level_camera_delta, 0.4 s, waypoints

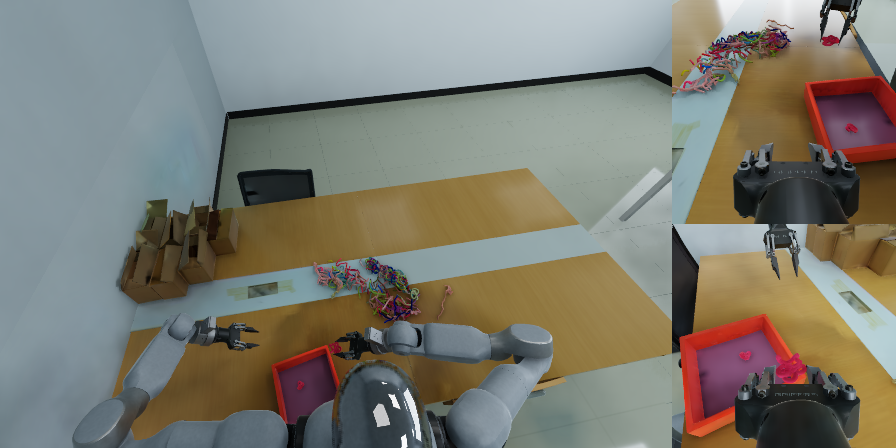R -29 1139 357, -73 67 13, 14 -4 99, 43. L -339 1156 401, 70 70 15, 21 0 -98, 52. Camera 1308, -2 76 65, 100 3 0

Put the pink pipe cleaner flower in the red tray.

R449536430497468497457 L500500500500500500501
